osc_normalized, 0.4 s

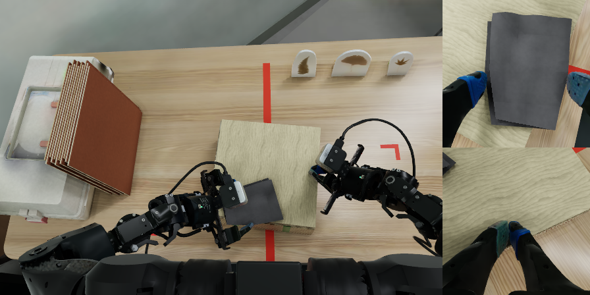R 277 -106 96, 41 65 -64, 85 -53 1, 0. L 200 47 101, 25 -68 -69, -95 -30 -4, 83. Camera 1 5 928, 37 10 -92, 2 -99 -11

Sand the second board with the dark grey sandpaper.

[0.000, 0.000, 0.000, 0.001, 0.001, 0.009, 1.00, -0.039, -0.251, -0.005, 0.005, 0.010, -0.032, -0.05]
